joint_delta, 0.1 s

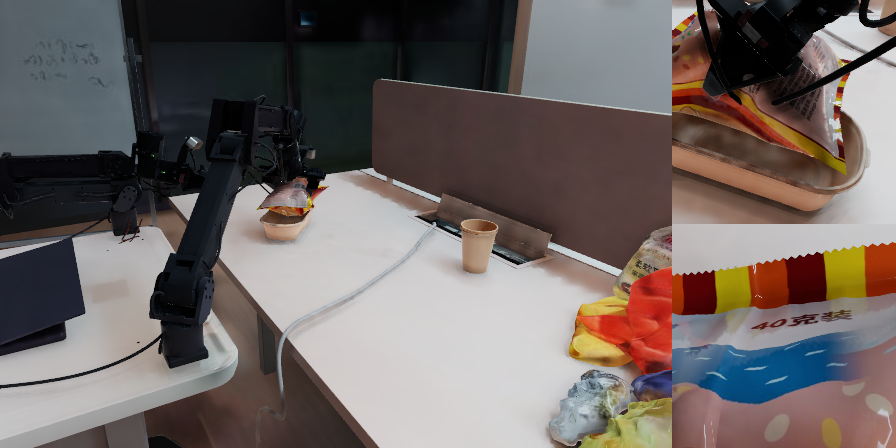R joints 46 139 131 -49 -1 4, 401 141 92, 32 40 -86, 71 -70 -6, 76. L joints -9 2 2 -11 20 -8, 220 211 130, 85 -48 -21, -44 -87 21, 92. Camera -122 -987 475, 47 81 -35, 87 -50 0

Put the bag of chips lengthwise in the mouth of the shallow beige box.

R499495472530499499498
